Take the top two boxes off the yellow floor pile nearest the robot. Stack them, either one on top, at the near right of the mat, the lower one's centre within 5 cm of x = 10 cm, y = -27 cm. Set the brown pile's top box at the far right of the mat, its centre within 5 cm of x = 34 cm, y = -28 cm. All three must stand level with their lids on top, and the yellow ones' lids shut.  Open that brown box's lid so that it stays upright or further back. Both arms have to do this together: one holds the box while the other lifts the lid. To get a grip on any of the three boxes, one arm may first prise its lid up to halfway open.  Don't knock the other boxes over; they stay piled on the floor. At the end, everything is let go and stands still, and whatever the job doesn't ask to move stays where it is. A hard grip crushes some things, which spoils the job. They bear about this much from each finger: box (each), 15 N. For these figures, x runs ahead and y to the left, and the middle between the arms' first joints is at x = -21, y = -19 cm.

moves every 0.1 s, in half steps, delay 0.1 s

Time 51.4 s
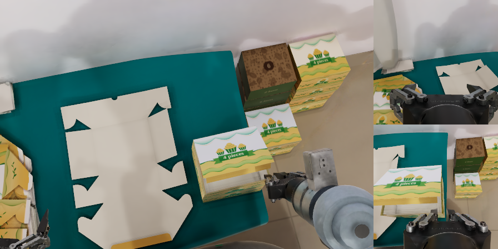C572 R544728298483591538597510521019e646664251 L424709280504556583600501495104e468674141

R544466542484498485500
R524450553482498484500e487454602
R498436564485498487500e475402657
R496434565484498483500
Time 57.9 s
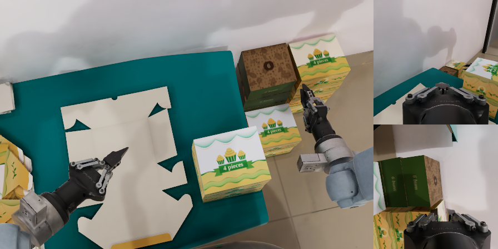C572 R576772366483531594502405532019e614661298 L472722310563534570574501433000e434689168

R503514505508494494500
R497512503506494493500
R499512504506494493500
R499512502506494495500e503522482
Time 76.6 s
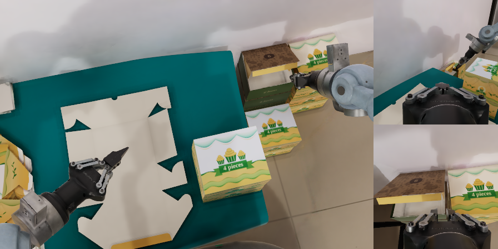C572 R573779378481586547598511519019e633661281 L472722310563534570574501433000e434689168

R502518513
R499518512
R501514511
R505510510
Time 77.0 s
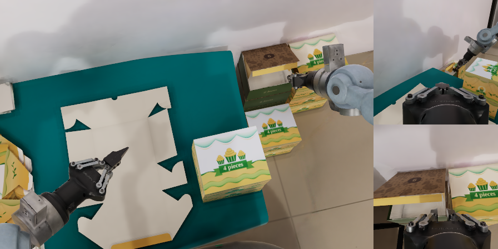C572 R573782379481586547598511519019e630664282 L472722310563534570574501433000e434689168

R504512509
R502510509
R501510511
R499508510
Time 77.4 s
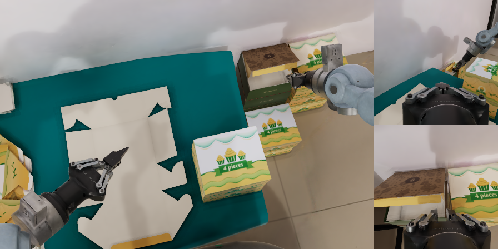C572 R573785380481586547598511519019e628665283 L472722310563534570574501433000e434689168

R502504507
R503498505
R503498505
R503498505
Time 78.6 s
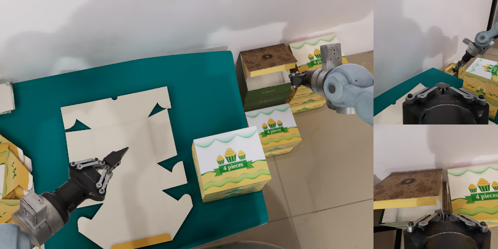C572 R573786381481586547598511518003e627666284 L472722310563534570574501433000e434689168

R506500502
hold
hold
hold
hold
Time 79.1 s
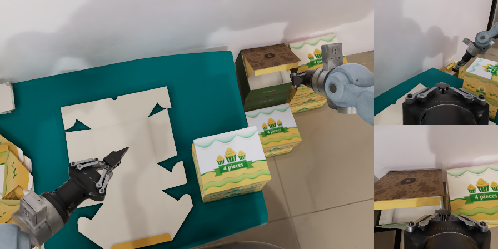C572 R573786382481586547598511518002e627666284 L472722310563534570574501433000e434689168

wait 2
R499492496
R501484490
R498462485
R492442483
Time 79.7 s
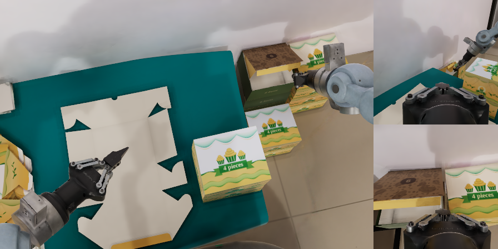C572 R575783380482586547598510518002e629664283 L472722310563534570574501433000e434689168

R487422486
R482410489
R482406491
R482404491
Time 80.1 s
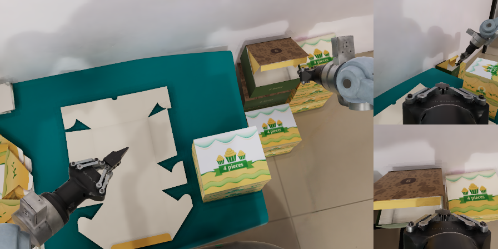C572 R575769377483587547598510517002e637657280 L472722310563534570574501433000e434689168

R482406489e529470479
R484406489e527472479
R485414487
R487420488
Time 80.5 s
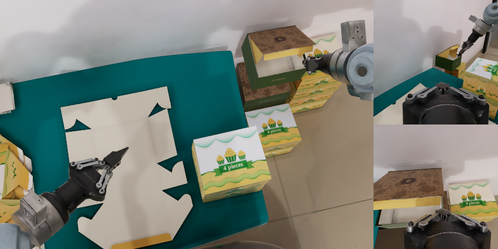C572 R574751375482586547598511518002e642650276 L472722310563534570574501433000e434689168

R487450496
R490480499
R494500498
R496500499
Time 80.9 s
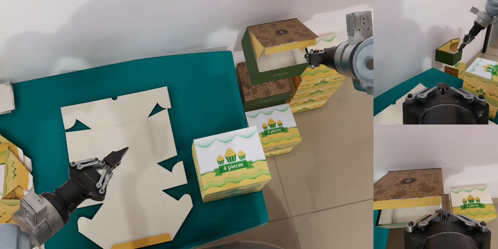C572 R572743374482586548598511518002e644647275 L472722310563534570574501433000e434689168

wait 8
R472500488499502498500 L510506509
R445502474 L519512520
R446498478 L516508515
R456500479501500498500 L516508517
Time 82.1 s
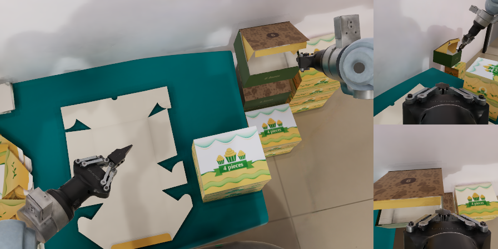C572 R566743372483587547598510517002e643649276 L474723312563534570574501433000e434690170

R453504476 L520514525
R430504467 L524514526
R437504467499498498500 L524514526
R438502470 L523516528
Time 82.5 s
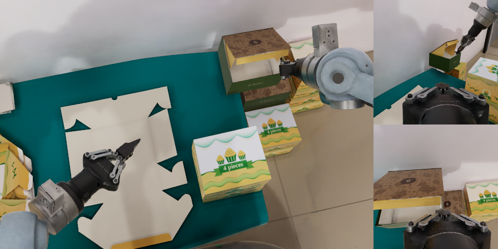C572 R556743367485587548598508516002e639653279 L478725316563534570574501433000e436693173

R434502470500500500500 L522514525
R439502472501500498500 L522514525
R438504470 L525516528
R440502470501500498500 L524514526
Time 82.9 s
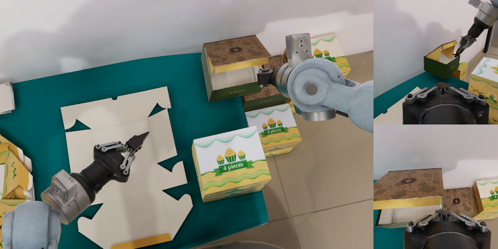C572 R544743362487587548599506516002e633658283 L482729321563534570574501433000e438696178

R447506474 L525516528
R446514472499500496500 L529520536
R462528479 L535522537
R482534491499502498500 L533520537
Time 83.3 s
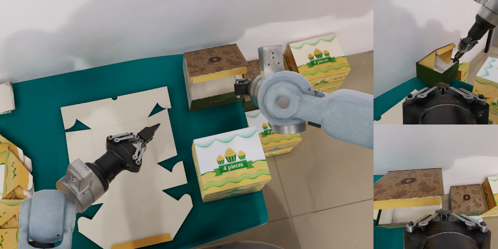C572 R532744357488587548599504516002e626664287 L488732327563534570574501433000e440699184

R504528499 L521514523
R501516498501502496500 L517512520
R504510501 L515512519
R502510499 L517508520
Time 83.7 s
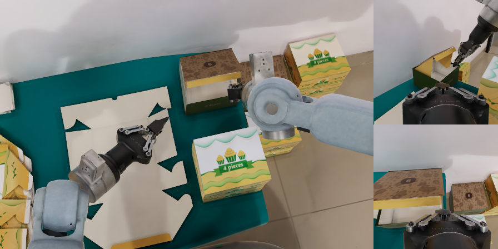C572 R531748356491587548599503514002e623667287 L492735332563534570574501433000e443702189

R504508499 L512508516
R502508499 L509506513
R502506499 L507504510
R502504501 L507504510
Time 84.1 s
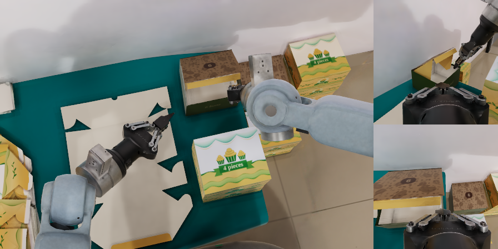C572 R532749356491587549599502514002e623667287 L495737334563534570574501433000e444703192

L510504509
L508504509
L507504510
L504502507
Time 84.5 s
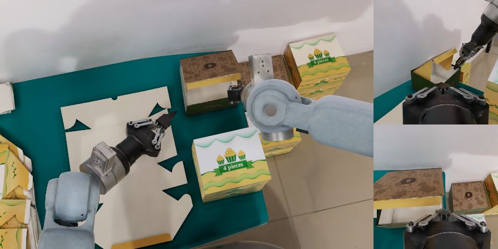C572 R532749356491587548599502514002e623667287 L496738336563534570574501433000e445703193

L503500503e490498505
Le489498503
hold
hold
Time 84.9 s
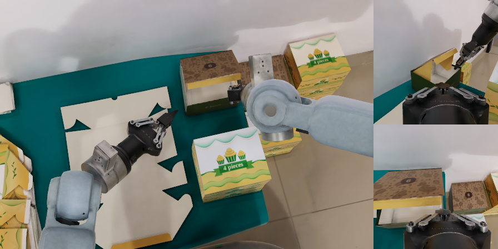C572 R532749356491587549599502514002e623667287 L497738336563534570574501433000e444704194

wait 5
L514508517
L528516531
L537518538
L536520540
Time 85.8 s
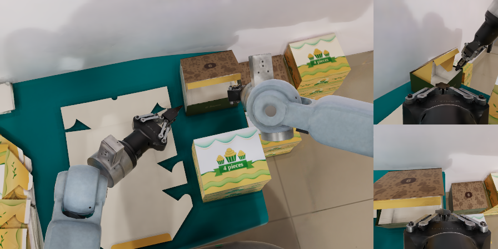C572 R532749356491587549599502514002e622667287 L500740340563534570574501433000e446705198

L535520539e503506547
L537520538e499504548
L534520533
L532518532
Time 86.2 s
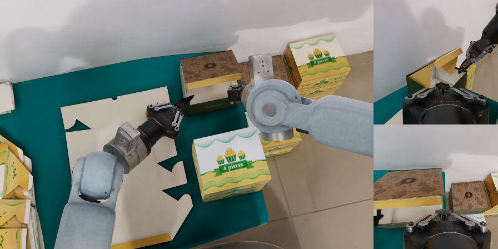C572 R532749356491587549599502514002e622667287 L507743348563533570574501433000e447706206

L517496520
L505476510e481494515
L499456512e471492514
L497448518
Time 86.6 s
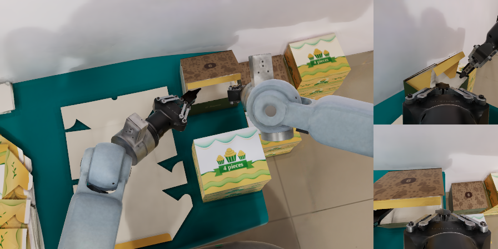C572 R532749356491587549599502514002e622667287 L510742352563534570574500433000e447706211

L496440528
L493438538
L488442551
L487446559e482488563
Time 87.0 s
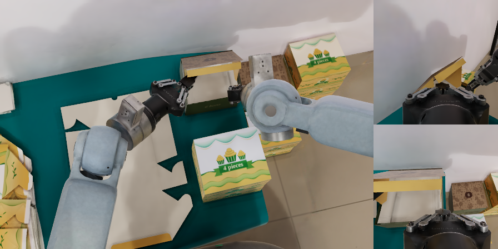C572 R532749356491587549599502514002e622667287 L509731358563534570574501433000e444705216

L486462565e483484568
L484474564
L485490558
L489498551
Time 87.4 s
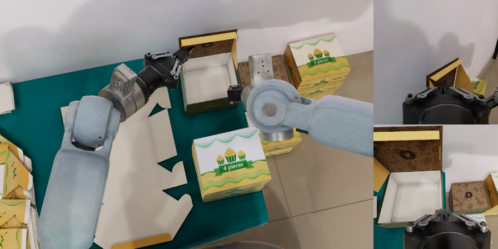C572 R532749356491587549599502514002e622667287 L506724370563533570574501433000e442702228

L493504538
L496506530e488486534
L492502506e480488513
L483498487
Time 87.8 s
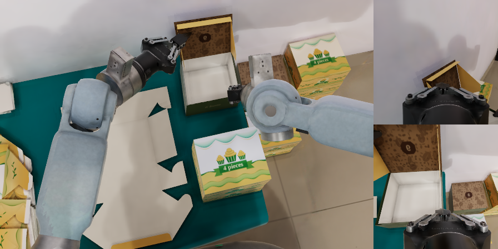C572 R532749356491587549599502514002e622667287 L504723377563533570574501433000e441700235

L473488465
L466482451
L461474449
L462468450
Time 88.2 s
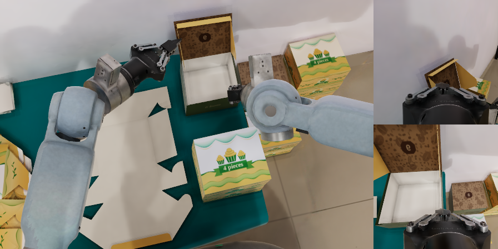C572 R532749356491587549599502514002e622667287 L498721371563534570574501433000e436699229

L464456458
L466450465
L471450471
L472456473
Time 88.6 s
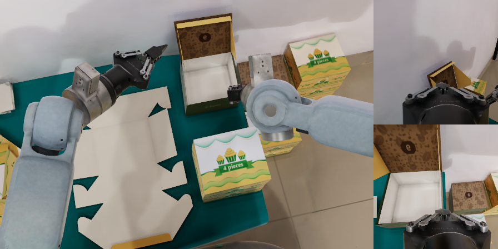C572 R532749356491587549599502514002e622667287 L491712364563534570574501433000e430698222

L484476483
L496492493
L504502495
L503502497
